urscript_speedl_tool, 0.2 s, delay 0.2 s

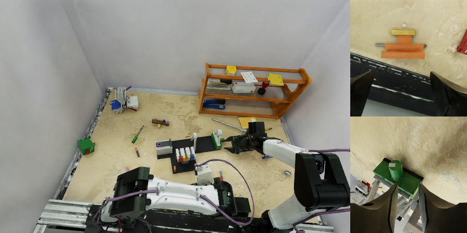R 281 775 428, -25 84 49, 14 53 -84, 31. L 115 727 153, -11 87 49, 97 0 22, 88. Camera 819, 1 79 62, 100 -2 0

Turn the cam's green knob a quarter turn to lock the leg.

speedl(in_tool([-0.001, -0.001, -0.002, 0.02, -0.01, 0.00]), a=5) # right
rq_move(162) # right
speedl(in_tool([0.000, 0.000, 0.000, 0.00, 0.00, 0.00]), a=5) # left
rq_move(0) # left
